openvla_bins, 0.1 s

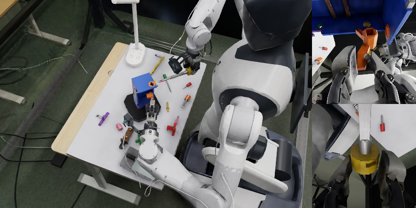R 170 -162 1310, -1 54 84, -41 -77 49, 40. L -16 -7 1229, 6 -87 49, 2 -49 -87, 20. Camera 1244, 0 -54 -84

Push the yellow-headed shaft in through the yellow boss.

127 128 128 128 128 128 0 128 127 128 128 128 128 0
